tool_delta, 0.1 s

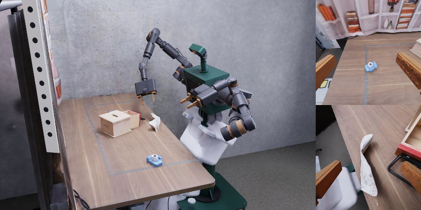R -66 658 1865, 16 77 -62, -95 29 12, 72. L 142 497 1376, -88 37 -31, -33 1 94, 72. Camera 817, 0 34 94, 100 0 0

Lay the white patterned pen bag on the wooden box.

R484499541519490485500 L499498501500500500500
